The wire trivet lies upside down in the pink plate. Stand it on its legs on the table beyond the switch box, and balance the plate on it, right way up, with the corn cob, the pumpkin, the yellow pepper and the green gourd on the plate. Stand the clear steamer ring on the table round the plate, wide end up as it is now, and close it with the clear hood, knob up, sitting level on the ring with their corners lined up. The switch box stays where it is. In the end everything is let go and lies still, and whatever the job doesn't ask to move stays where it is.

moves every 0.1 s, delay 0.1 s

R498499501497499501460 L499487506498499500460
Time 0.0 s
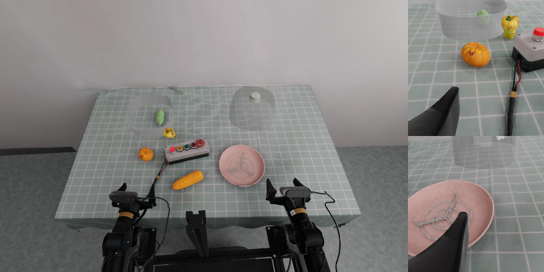C557 R564690325490529595599514506100 L432692321505538592600503493100

R497498502493499502460 L498473513495499500460
R496496503491498503460 L497462518495498500460
R495494504490498503460 L496460524495498499464
R495495505490499503471 L495465528494497500477
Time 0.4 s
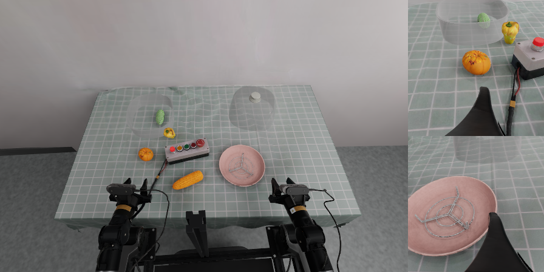C557 R563690326488535593598517506045 L432684324505542591600503493046

R496495505490499502487 L494468530493498499492
R497497504493499501500 L495478522495498499500
R497497505492499501500 L494482525495499499500
R496497506491499501500 L494484530494499499500
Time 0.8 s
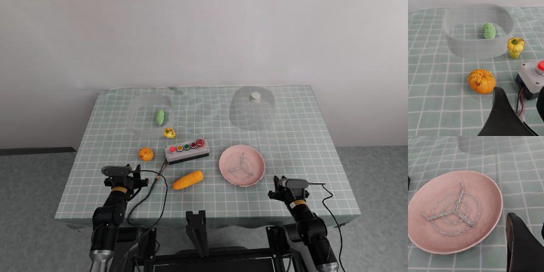C557 R562689327485544589598521506024 L430673334502548588600503496030

R496496507490499501500 L493481536494499499500
R497496506493500500500 L495485528496498498500
R496498506492500500500 L493489529496498498500
R495498508491500500500 L491492534495498498500
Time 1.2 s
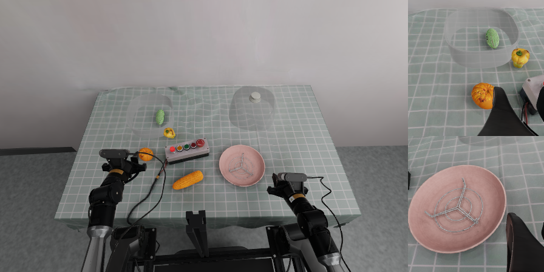C557 R561688329484551584597523504024 L428668343501552586600503497030

R494498510490500500500 L489491540494498499500
R496498508493501499500 L492494531495499499500
R496498509493501499500 L491497531495499498500
R495499510492502498500 L489501534495499498500
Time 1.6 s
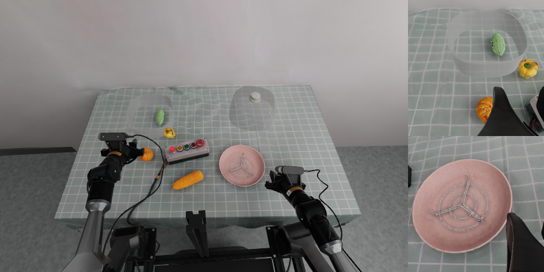C557 R559688332483560579597525502024 L425666356500558582600502498030

R494499513490502498500 L487500540495498498500
R496499510493502499500 L490500531496498498500
R495500512493502498500 L489504531496498498500
R493501513492502498500 L486507533496498498500
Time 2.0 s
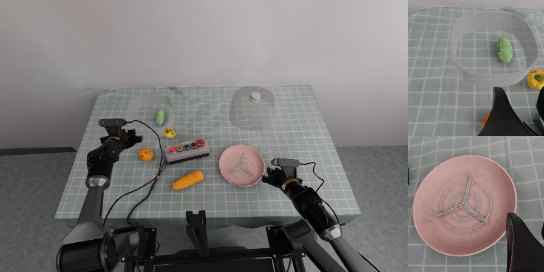C557 R557688335485567573597524498024 L422666367500561579600501499030

R491501516490502497500 L484510539495498498500
R494500512493502497500 L488507529496499498500
R492502513493502496500 L488509529497499498500
R491505515493503496500 L486513531496499497500
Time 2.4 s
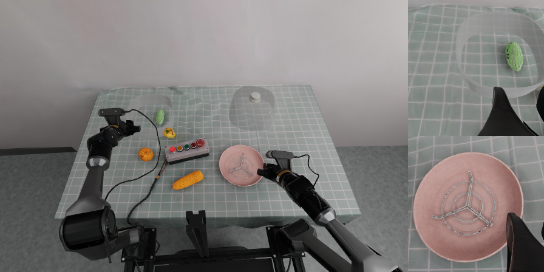C557 R554688339487573567597522495024 L418668377499564576600500501030

R488506519492503495500 L483516536496499497500
R492504515494502496500 L487513527497499497500
R490505515494503496500 L487515526497499498500
R488507516494503495500 L485517528497499498500
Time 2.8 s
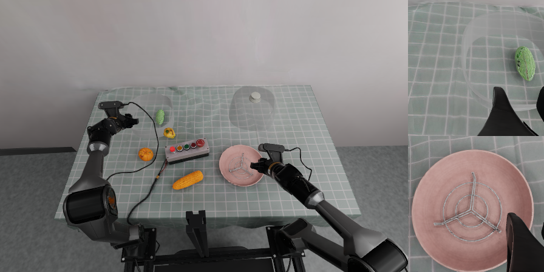C557 R550691344491579561598518491024 L414673387500567574600498502030

R485508519494504494500 L482521533496498498500
R490506515496503495500 L486517524497498498500
R489507515496503494500 L486519523497499497500
R487509515496503494500 L484522524497499497500
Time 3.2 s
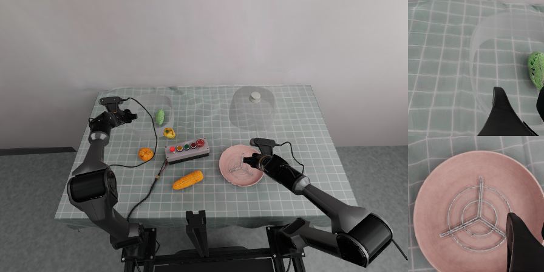C557 R545694349497583556598513486024 L409679396500570572600498503030

R485511517496504493500 L482525527497499497500
R489508513498503494500 L486521521497499498500
R491507511499503495500 L488519517497499498500
R492506510499502495500 L490517514498499498500
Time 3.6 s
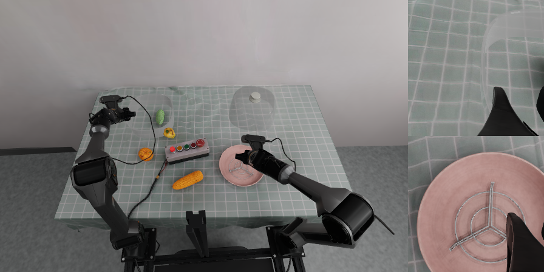C557 R540697354503585552598507483024 L404687404500572569600496504030

R493506509499502496500 L490516512
R494505508499502496500 L491514510499499498500
R496504507500502496500 L492511509
R497503506500501496500 L492508508499499498500
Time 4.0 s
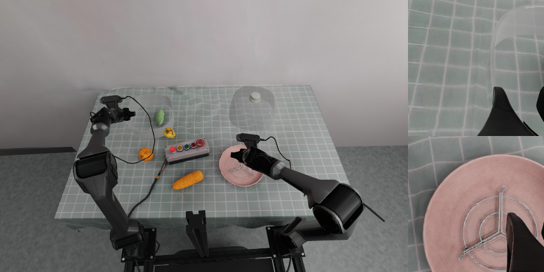C557 R537700356506586551598504482024 L402692408501574567600495504030

R498503505500501497500 L493507508
R498502505 L494506507
R498502505500501497500 L495507505
R498502505500501497500 L495507505
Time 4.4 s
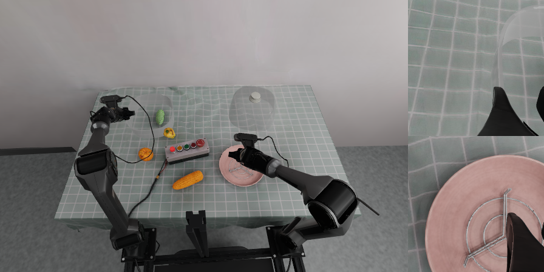C557 R535701357507586551598503481024 L400694410501574567600495505030

R499501504500501497500 L496505504
R500500503 L497503503
R501499502 L498501502
R502499502 L498501501
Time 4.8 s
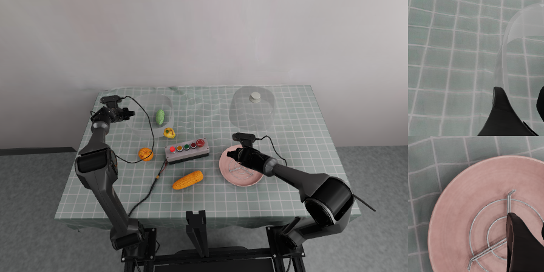C557 R534701358508586550598502480024 L399696411501574567600495505030

R502499502
R502499502
R502499502
hold
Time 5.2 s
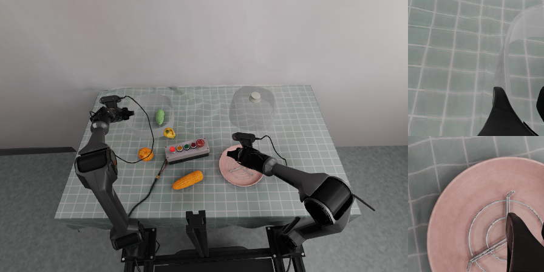C557 R535701358509586550598501480024 L399696411501574567600494505030

hold
hold
hold
R502512507 L499511509
R504522512 L499519517499499500500
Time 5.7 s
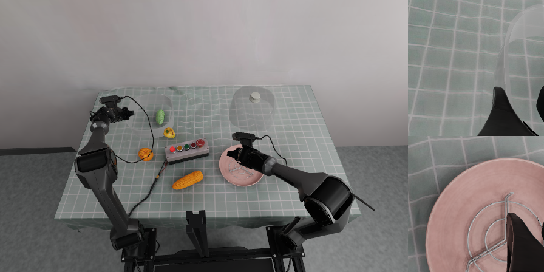C557 R535701359510586550598500480024 L399696411501574567600494505030

R505526513500501500500 L499522519
R504525512 L500520518
R503522509 L501515516
R502519508 L501511515
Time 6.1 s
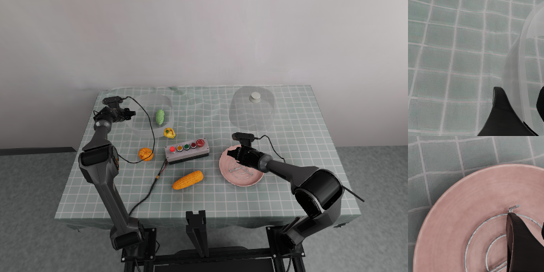C557 R536708363512586550598499479024 L398704416502576565600492506030

R502516506 L501508513
R502514504 L501506510
R503512503 L501505509
R503512502 L501505509
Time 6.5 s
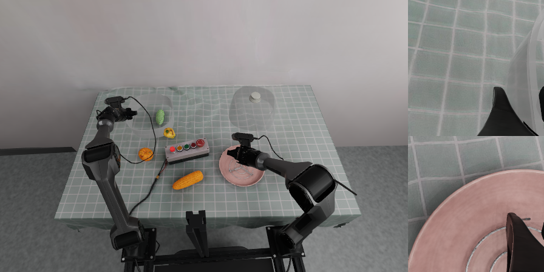C557 R537713366512585551598499479024 L398708420502576565599492506030

R503512502 L501505509
R502512502 L502505508
R502509500 L502503506
R502506499 L502500504
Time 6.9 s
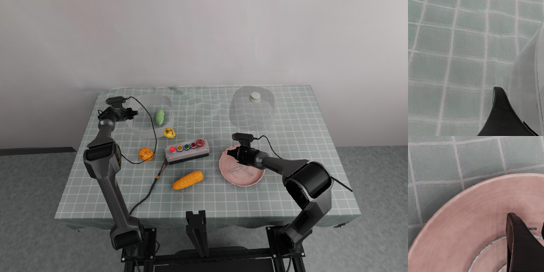C557 R537715367512585551598499479024 L398710422502576565599492506030

R502504498 L501498503
R501504497 L501497503
R501504497 L501498503
R501504497 L501498503
R501503498 L501499502
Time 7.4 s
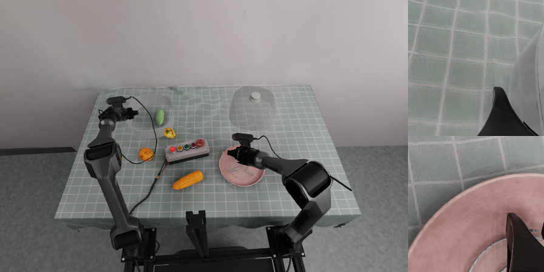C557 R537716367511586551598499479024 L398710422501575566600493506030

R501502498
hold
hold
hold
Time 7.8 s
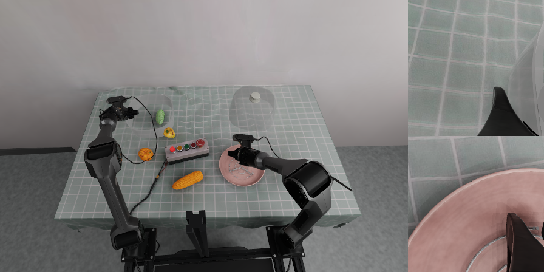C557 R537717366511586550598499479024 L398710423501575566600494506030

hold
R500500500500500500476 L500500500500500500469
R500500500500500500476 L500500500500500500469
R500500500500500500490 L500500500500500500484
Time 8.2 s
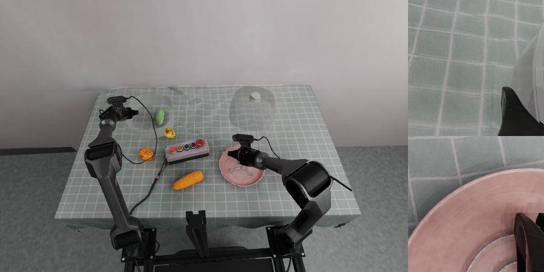C557 R537717366511586550598500479004 L398710423501575566600494506006

L500500500500500500495
L500500500500500500495
L500500500500500500495
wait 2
R498485502500501501496
R497470503499502502496
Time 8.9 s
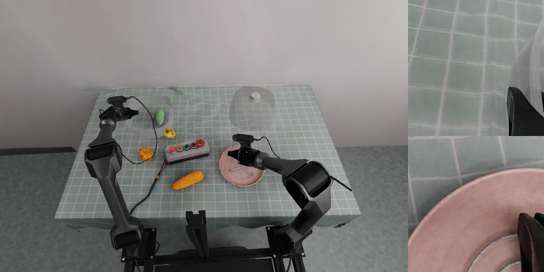C557 R537716366511586550598499480004 L398710423500575566600494506006

R494459505499503504496
R487459511498508510496
R480463516496511514496
R473473519494513518496
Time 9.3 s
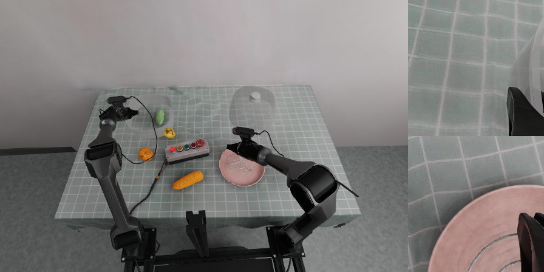C557 R535706369508587548597506475004 L398710423500575566600494506006

R470482520493514520496
R468489520492513521496
R467491521493512521496
R465490522493511522496 L500487500
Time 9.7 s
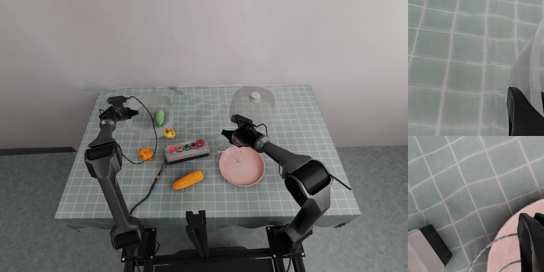C557 R526701376496591542588523459004 L398710423500575566600494506006

R464489523493511523496 L500473501
R463487523492510523496 L500459502501500500495
R463486523493509523496 L501448503
R474489515495505516496 L501455502504499499495
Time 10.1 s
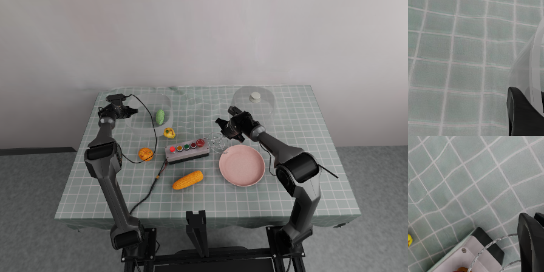C557 R515699384479591537574539446004 L398706423500577564600495505006

R474489515495504517496 L500452502504499499495
R471488518494505519496 L500450501504500499495
R477488515496504515496 L500459501503500499495
R475486515496504517496 L492462496
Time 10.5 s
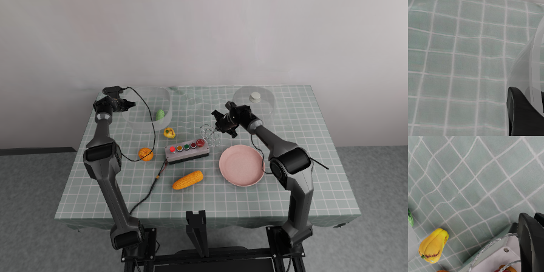C557 R506697391464587534560549437004 L398693424501575566600495504006

R472485518495504520496 L483464491
R469483523494504524496 L472474485501499499495
R468481523494504525496 L466481483
R469480523494504526496 L463486482
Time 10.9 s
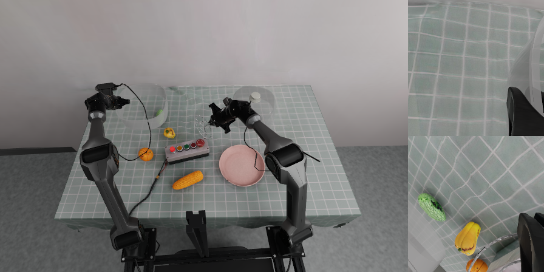C557 R499695398448579532545557431004 L391689421501576565600495504006

R470478523494503526496 L463490482502500499495
R473478522494503526496 L462492481
R476477522495502526496 L462493481
R483481514497501519496 L476493488
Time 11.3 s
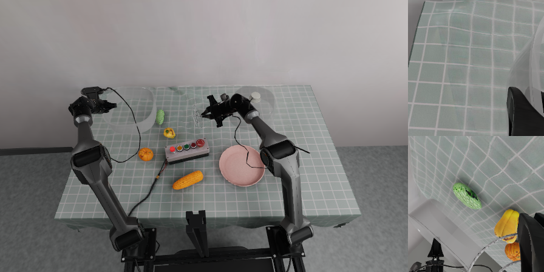C557 R491692406430565530524561424004 L377689415500576565600496504006

R485480514497501519496 L476497489
R485478515497501521496 L473501488
R488480512498500517496 L482499492502501498495
R491479513498500519496 L480507491
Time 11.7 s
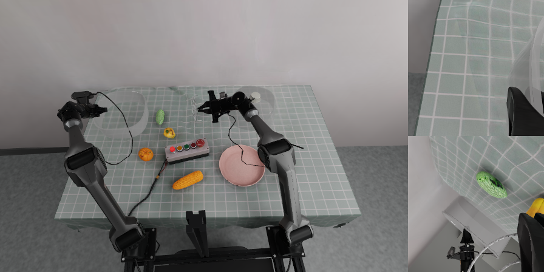C557 R487689412420552530509560421004 L368692411500576565600496504006

R491477515498501521496 L480514491502499498495
R493479511499500517496 L486511494502499497495
R495479511499501517496 L489516495501499497495
R496479510499500517496 L493518497502499498495
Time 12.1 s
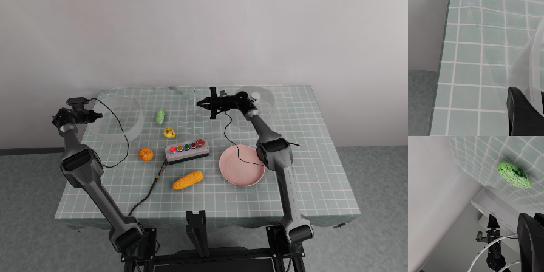C557 R486687417414541532498559419004 L364697408501577564600495504006

R496478511499500518496 L495518498502499498495
R497480507500499514496 L496512499502498498495
R498481505501499512496 L497508500503498499495
R499481504501499511496 L497506501503498499495
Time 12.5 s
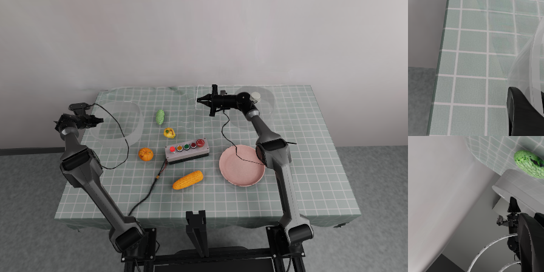C557 R486685421410528533487555418004 L362705407501577564600495504006

R499481504501499510496 L497505501503498499495
R500482503501499510496 L498504501503498498495
R500482502501499509496 L498503500502499498495
R499483502501499509496 L498503500502499498495
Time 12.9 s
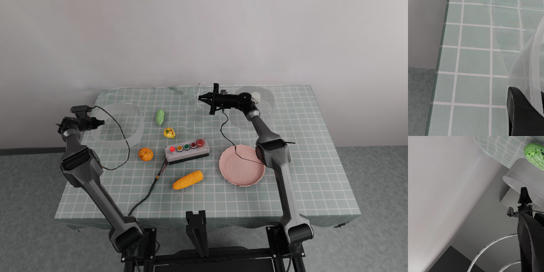C557 R486684423409523534483553417004 L362708407501576565600495504006

R499483502502499508496 L498503500502499498495
R499483501502499508496 L498503500
R499484500502499507496 L498502500
R498485498502499505496 L498501499
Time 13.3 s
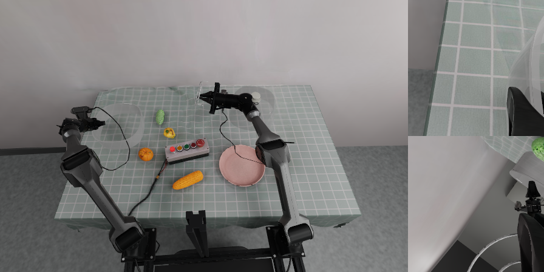C557 R487683424408518535479551417004 L362709408501575566600495504006

R498485497503498504496
R498486497503498503496 L499501498
R498486497502498503496 L499500498
R498488498502499503496 L499501498
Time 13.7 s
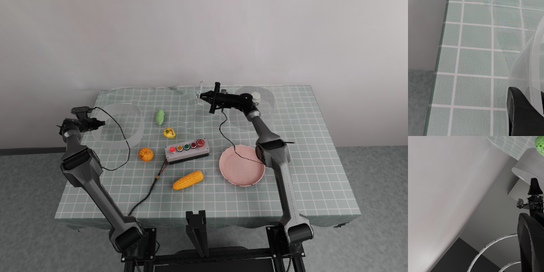C557 R487682424407515535478552417004 L362709408501575566600495504006

R499492498
R499495499
R499497499
R500498499
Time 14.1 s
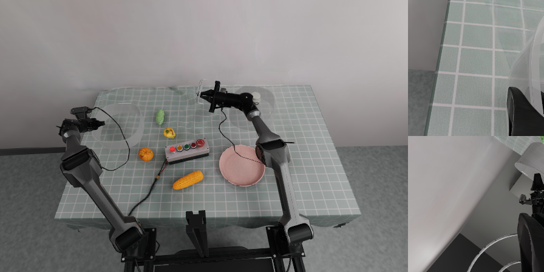C557 R486680424407513534477552418004 L361709408501575566600494505006

hold
hold
hold
hold
